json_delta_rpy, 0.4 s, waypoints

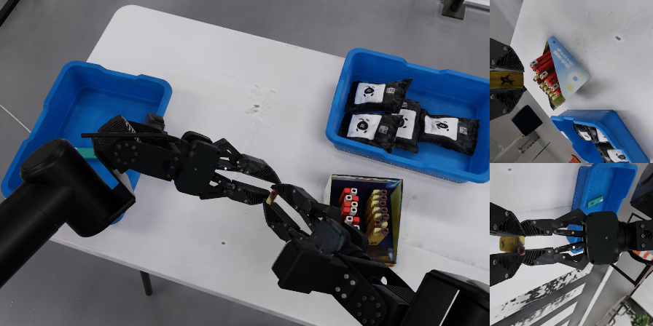R 390 118 211, 56 69 -47, 78 -24 57, 23. L 423 142 172, 22 -81 -54, 79 -17 58, 23. Camera 126 82 874, 42 14 -90, 31 -95 0

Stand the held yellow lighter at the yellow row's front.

{"right": {"position": {"x": -2.5, "y": -7.5, "z": 4.9}, "rotation": {"roll": 0.1, "pitch": 0.0, "yaw": -0.6}, "grip": 0.11}, "left": {"position": {"x": -3.5, "y": 8.5, "z": 6.7}, "rotation": {"roll": 0.4, "pitch": 0.0, "yaw": -0.1}, "grip": 0.35}}
